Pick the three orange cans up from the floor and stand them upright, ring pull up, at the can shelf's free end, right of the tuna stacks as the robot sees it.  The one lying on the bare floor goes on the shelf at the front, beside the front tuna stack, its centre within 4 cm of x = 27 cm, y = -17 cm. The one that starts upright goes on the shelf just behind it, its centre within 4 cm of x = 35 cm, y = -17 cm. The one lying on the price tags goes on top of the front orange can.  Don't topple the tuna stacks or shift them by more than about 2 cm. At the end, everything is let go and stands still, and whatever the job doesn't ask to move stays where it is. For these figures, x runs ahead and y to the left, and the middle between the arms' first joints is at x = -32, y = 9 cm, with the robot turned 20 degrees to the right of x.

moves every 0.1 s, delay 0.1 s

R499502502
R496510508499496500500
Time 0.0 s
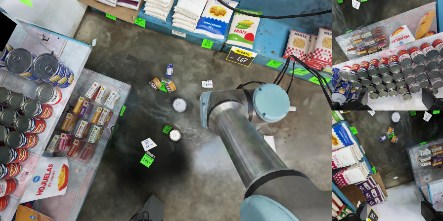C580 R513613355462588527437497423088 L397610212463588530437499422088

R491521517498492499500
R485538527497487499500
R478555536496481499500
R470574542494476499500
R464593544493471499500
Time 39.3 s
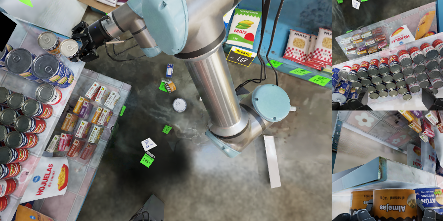C580 R409685334412534467535499406066 L397610212463588530437499422088

hold
hold
hold
R500500500500500500522
R500500500500500500522
R500500500500500500522
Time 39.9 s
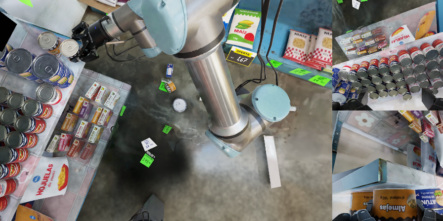C580 R409685334412534467535499406066 L397610212463588530437499422088

R500500500500500500522
R500494500500500500522
R500488500500500499507
R500482500
R500477500
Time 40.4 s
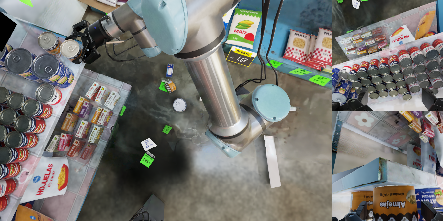C580 R409685334412534467535499406088 L397610212463588530437499422088

R500475500
R500475499
R500474499
R500480499
R501486499
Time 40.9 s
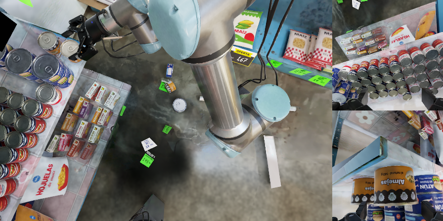C580 R409678334412535467535499406088 L397610212463588530437499422088

R501492499
R501496499
R500498499
hold
hold
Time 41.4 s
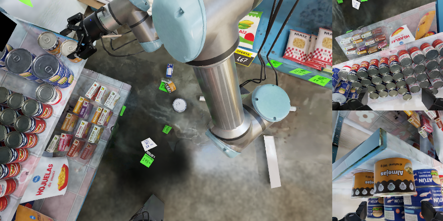C580 R409675334412535467535499406088 L397610212463588530437499422088

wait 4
R511502504501503497500
R537508511502508490500
R565516515504513483500
R574519514504514482500
R561517509503511485500
R542512505502507490500
R524508502501504494500
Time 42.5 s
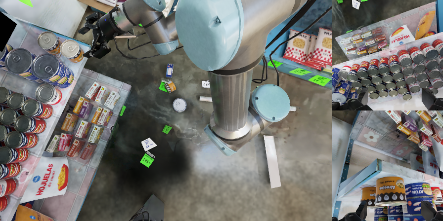C580 R424678337415548477525498403088 L397610212463588530437499422088

R512504501500502497500
R505502501
R502501501
hold
hold
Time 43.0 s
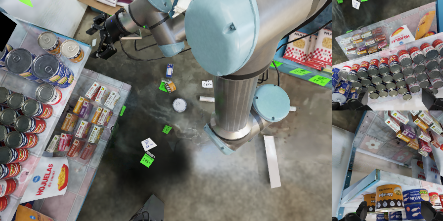C580 R429680337417551480522497402088 L397610212463588530437499422088

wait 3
R499504501501500499500
R499518505501500497500
R499539510503501492500
R501565514504502486500
R504592518506503480500
R509618520507503474500
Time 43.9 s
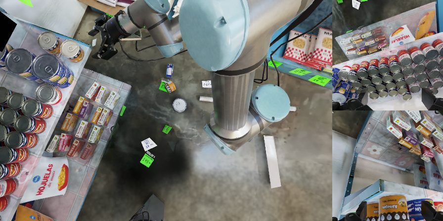C580 R428688340420556482521498402088 L397610212463588530437499422088

R518641521509502468500
R516614515507501474500
R526627513509500470500
R537638509510498466500
R533612506508498473500
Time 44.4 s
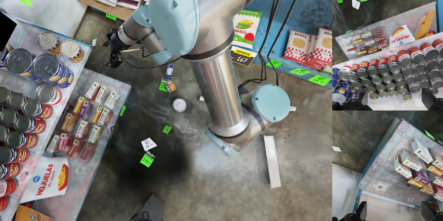C580 R433724346438578489518501402088 L397610212463588530437499422088

R546627503510496468500
R559636499511494464500
R550609498509495470500
R563618495511493466500
R575621492512490463500
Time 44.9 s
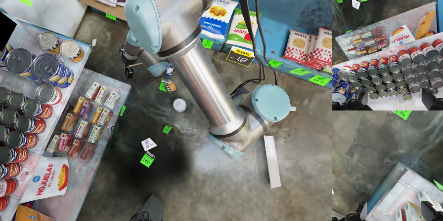C580 R446762347468595497523504403088 L397610212463588530437499422088

R563595493510492470500
R574598490511489467500
R582595488511488465500
R591595487512486463500
R573573489509488471500
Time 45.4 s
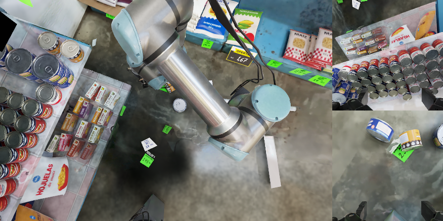C580 R467793345502600507534506406088 L397610212463588530437499422088

R574566488509487471500
R570556489508487473500
R567550489508488474500
R559541491507489477500
R546530492505491482500
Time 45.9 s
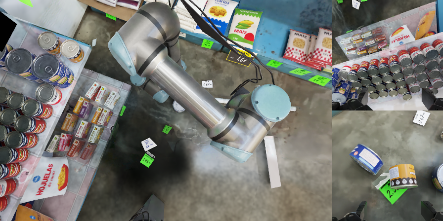C580 R489813342530593519548503412088 L397610212463588530437499422088

R531519495503494488500
R518511496502496493500
R510506498501498496500
R505503498
R503502499
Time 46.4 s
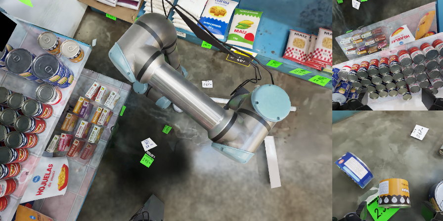C580 R498819341540588525553500415088 L397610212463588530437499422088

R502501499
hold
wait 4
R502505501
R504510502
R506514503
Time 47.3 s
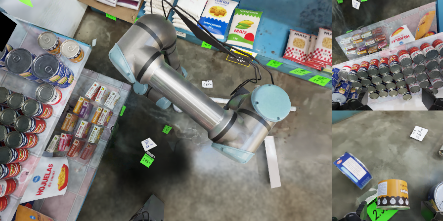C580 R499820341541588525553500415088 L397610212463588530437499422088

R507515505
R507515505
R507514505
R505512504
R505511504
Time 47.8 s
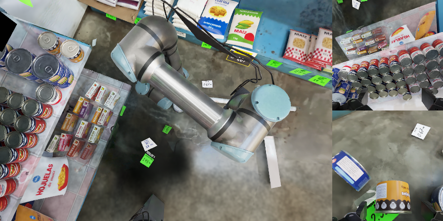C580 R501824342541588525553499415088 L397610212463588530437499422088

R504511503
R504510503
R504509503
R504508503
R504508503
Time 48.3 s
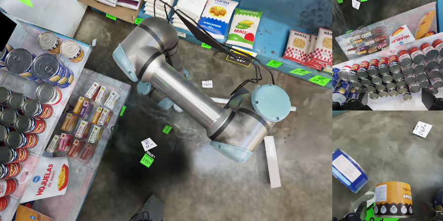C580 R502827342541588525553500415088 L397610212463588530437499422088

R503507503
R503506503
R503505502
R502505502
R502504502
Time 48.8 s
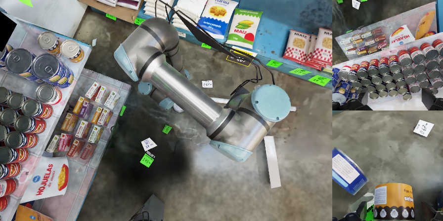C580 R503829343541588525553500415088 L397610212463588530437499422088

R502504502
R502504502
R502504502
R502504502
R501504502
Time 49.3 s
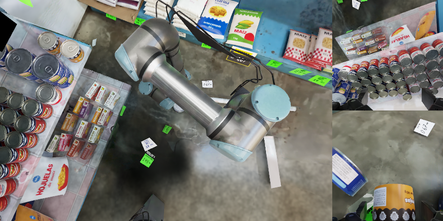C580 R504831343541588525553500415088 L397610212463588530437499422088

R501504502
R501503502
R502503502
R502503502
R501503501
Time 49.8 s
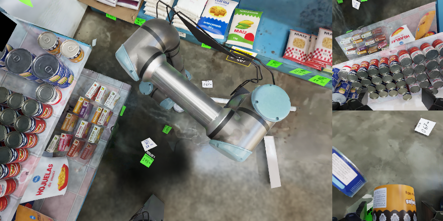C580 R504832344541588525553500415088 L397610212463588530437499422088

R501502501
hold
hold
hold
hold
R500500501500500501460
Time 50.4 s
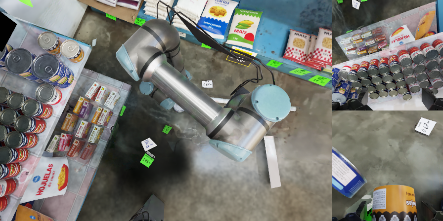C580 R505832344540588525553500415088 L397610212463588530437499422088

R500500501500500501460
R500500500500500500460
hold
R500500499500500500460
R500500499500500500460
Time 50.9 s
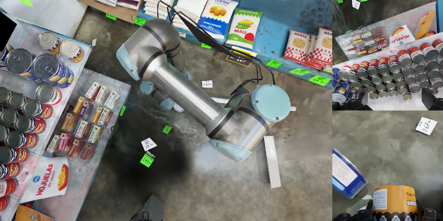C580 R504832344540588525553500415066 L397610212463588530437499422088

R500500499500500500460
R500500499500500500460
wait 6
R500494500
R500488500
R500482501
R498477502
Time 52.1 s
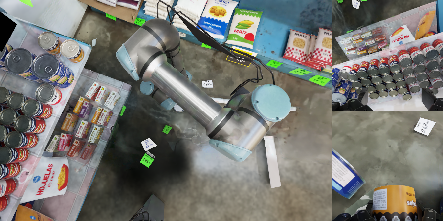C580 R505832343540588525553500415066 L397610212463588530437499422088

R498475502
R498474502
R498478502
R498484502
R498489502
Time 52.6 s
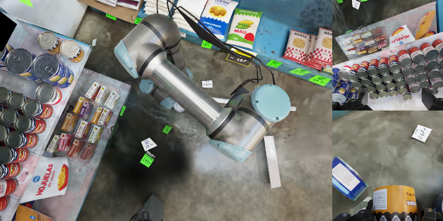C580 R505825343540588525553500415066 L397610212463588530437499422088

R499494502
R499496502
R499497502
R498498502
R498498502
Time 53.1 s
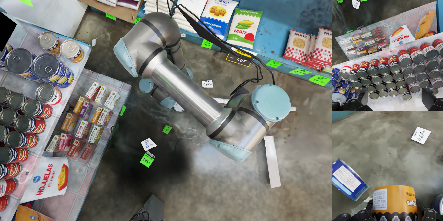C580 R505823343540588525553500415066 L397610212463588530437499422088

R499499501
hold
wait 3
R497498501500501501490
R488491504499502504490
R474479508497504509490
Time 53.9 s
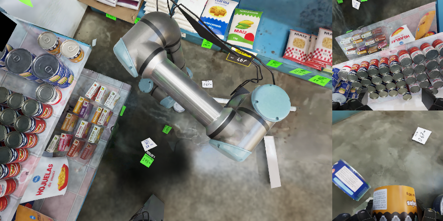C580 R504823344540588525553500415066 L397610212463588530437499422088

R457463513495507514490
R440445518493509520490
R425425521491512526490
R414405523490513531490
R432421518492510526490
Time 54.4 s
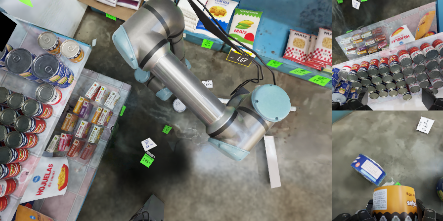C580 R490810348527595517546503411066 L397610212463588530437499422088

R428404517491511529490
R426387515490511532490
R441406511492509526490
R437385509490509530490
R436366505490509534490
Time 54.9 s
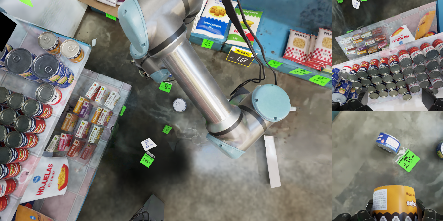C580 R468781353498600506534506406066 L397610212463588530437499422088

R450390503492507527490
R449370498491507531490
R465403497493504523490
R464383491492504527490
R466365485491504531490
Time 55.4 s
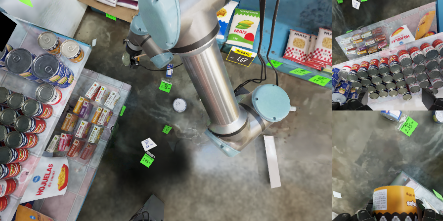C580 R453746354468595498525506403066 L397610212463588530437499422088

R474389486493503525490
R476376480493502528490
R481371474493501528490
R487398478494501522490
R490394473494500523490
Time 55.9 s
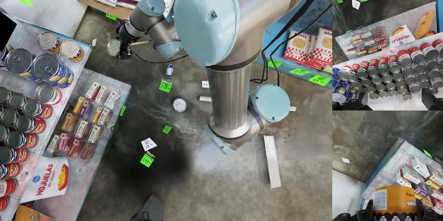C580 R445709349443582492521505402066 L397610212463588530437499422088

R494398471494500523490
R497402469495499522490
R499413471496499520490
R500433476497499515490
R501456484498499510490
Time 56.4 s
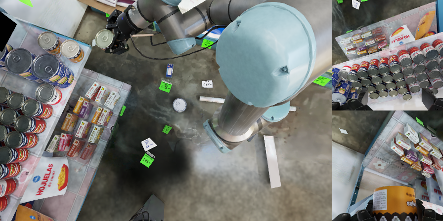C580 R443680341426566487520504402066 L397610212463588530437499422088

R501475490498499506490
R500487495
R500494497
R500498499
hold
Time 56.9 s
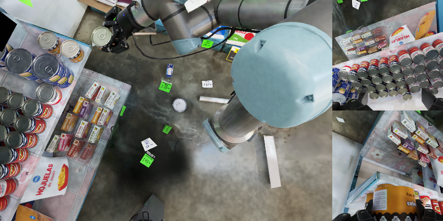C580 R443671338422560486521504402066 L397610212463588530437499422088

hold
hold
R490498501500499501490
R465495502498496504490
R433493501496492508490
R404494496494488511490
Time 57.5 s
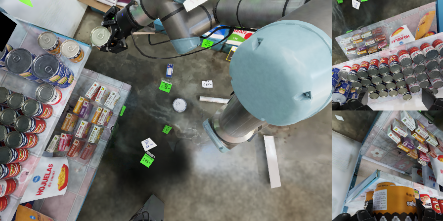C580 R440671338421559484522503402066 L397610212463588530437499422088

R393498489493486512490
R405502485493488510490
R432504487495491507490
R458504490497494504490
R477503494498497502490
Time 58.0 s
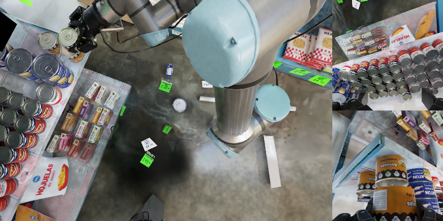C580 R414670335418549471533500406066 L397610212463588530437499422088

R488502497
R494501498
R497501499
hold
hold
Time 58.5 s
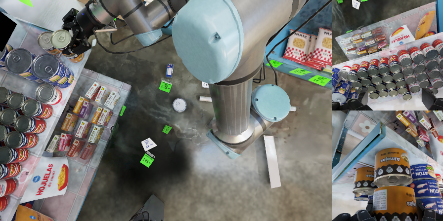C580 R409670334418548469535499406066 L397610212463588530437499422088

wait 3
R501501501
R501502501
R500503501
R500504500
R500505500
R500505500
R500505500
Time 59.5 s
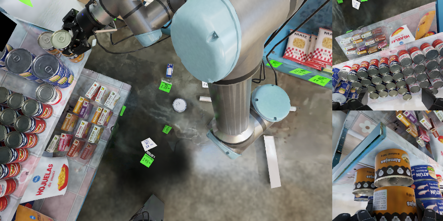C580 R409671334418548469535499406066 L397610212463588530437499422088

R500505500
R500505500
R500505500
R500504500
R500503500
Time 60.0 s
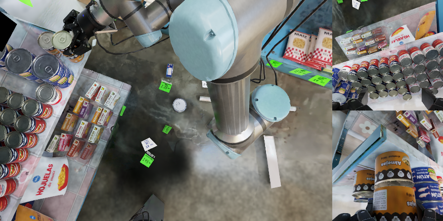C580 R409672334418548469535499406066 L397610212463588530437499422088

R500502500
hold
hold
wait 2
R500500500500500500522
R500500500500500500522
